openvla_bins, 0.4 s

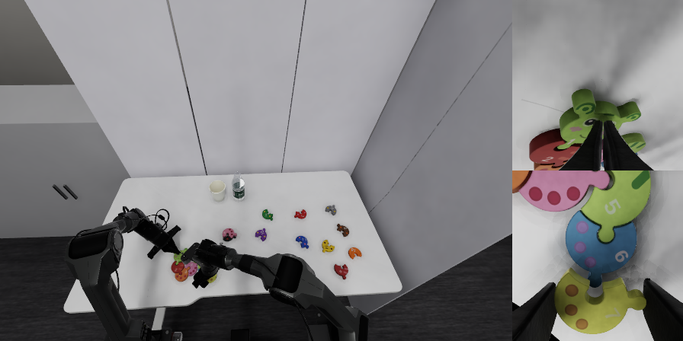R -168 381 810, -11 64 76, 60 -57 57, 61. L -313 320 870, 51 70 50, 66 -69 30, 0. Camera 880, 1 -69 -72

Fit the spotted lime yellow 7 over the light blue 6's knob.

128 130 130 128 128 128 128 128 128 128 128 128 128 0
